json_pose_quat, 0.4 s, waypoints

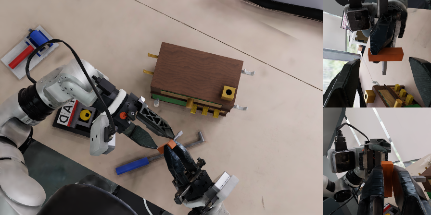R 203 -14 179, 42 80 43, 87 -21 -45, 13. L 206 12 178, -9 -95 -31, -39 32 -86, 57. Camera 146 -27 832, 17 10 -98, 50 -87 0
{"right": {"position": [0.203, -0.014, 0.179], "rotation": [0.611, -0.514, -0.149, -0.583], "gripper": 0.013}, "left": {"position": [0.206, 0.012, 0.178], "rotation": [0.150, 0.136, -0.799, 0.566], "gripper": 0.057}}

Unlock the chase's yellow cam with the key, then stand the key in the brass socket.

{"right": {"position": [0.202, -0.014, 0.179], "rotation": [0.612, -0.514, -0.149, -0.583], "gripper": 0.000}, "left": {"position": [0.204, -0.001, 0.173], "rotation": [0.148, 0.133, -0.802, 0.563], "gripper": 0.056}}
